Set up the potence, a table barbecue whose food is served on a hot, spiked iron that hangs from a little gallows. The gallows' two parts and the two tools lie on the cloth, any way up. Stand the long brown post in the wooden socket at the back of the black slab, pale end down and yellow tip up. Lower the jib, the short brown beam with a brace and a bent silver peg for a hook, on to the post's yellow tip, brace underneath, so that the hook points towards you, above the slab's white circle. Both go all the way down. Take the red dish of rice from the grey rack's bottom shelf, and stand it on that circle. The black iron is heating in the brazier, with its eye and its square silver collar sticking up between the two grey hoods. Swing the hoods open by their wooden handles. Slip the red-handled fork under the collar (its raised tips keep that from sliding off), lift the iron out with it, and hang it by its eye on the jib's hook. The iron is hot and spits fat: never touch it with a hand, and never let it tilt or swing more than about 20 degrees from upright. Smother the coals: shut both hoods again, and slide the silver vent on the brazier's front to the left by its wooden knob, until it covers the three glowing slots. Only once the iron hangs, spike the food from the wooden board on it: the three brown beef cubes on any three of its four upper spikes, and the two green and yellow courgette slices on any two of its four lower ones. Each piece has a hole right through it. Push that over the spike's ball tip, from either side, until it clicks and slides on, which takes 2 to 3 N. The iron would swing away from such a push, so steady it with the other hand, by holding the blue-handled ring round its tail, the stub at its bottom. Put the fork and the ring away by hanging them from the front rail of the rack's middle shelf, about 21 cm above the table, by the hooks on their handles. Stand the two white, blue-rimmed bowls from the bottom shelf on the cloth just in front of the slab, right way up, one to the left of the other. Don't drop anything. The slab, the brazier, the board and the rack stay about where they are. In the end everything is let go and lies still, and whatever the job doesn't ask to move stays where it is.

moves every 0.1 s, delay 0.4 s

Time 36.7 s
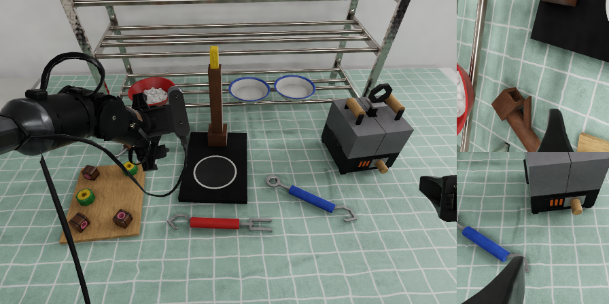C546 R581579310500561579600501499100 L463604357515578561525557421046

L476515513491483483500
L473516514491483482500
L472516515491484482500
L472514516492485482500
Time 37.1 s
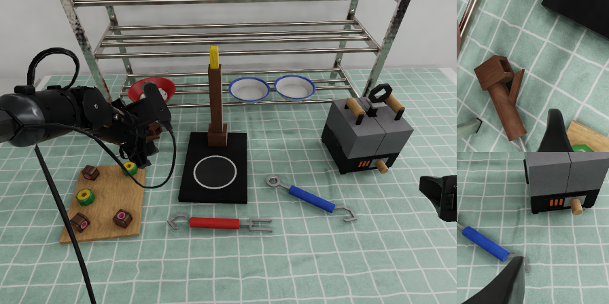C546 R581579310500561579600501499100 L455609360516582555550542424046

L475512515494487483500
L482507511496490486500
L486505509498492488500
L489502508499493489500
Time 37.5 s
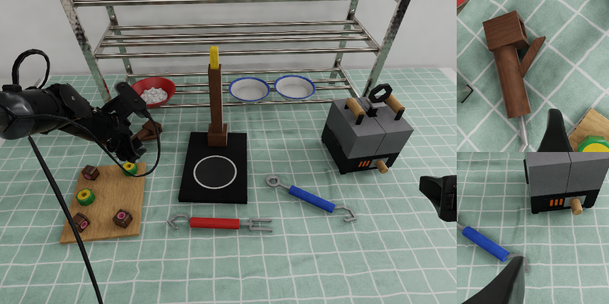C546 R581579310500561579600501499100 L445616365521584551570523433046

L490501508500494490500
L491500507500495492500
L494499506500496493500
L497498505500497494500
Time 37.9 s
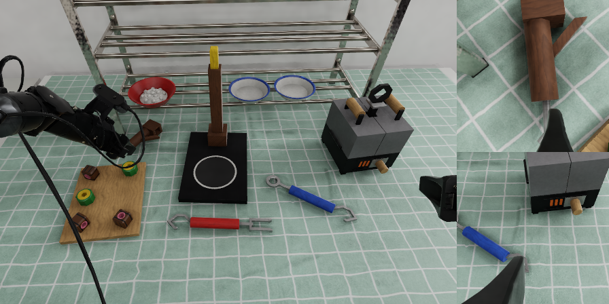C546 R581579310500561579600501499100 L439619368525583550580511441046

L497498505500497494500
L496498505500497494500
L496498504500497494500
L497498504501498495500
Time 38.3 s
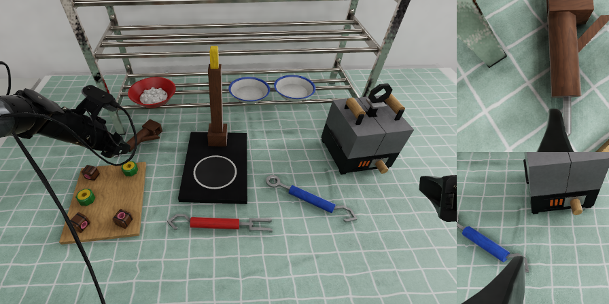C546 R581579310500561579600501499100 L435620370527582551584506446046

L500497503501499496500
L502496502
L503495501
L502495501
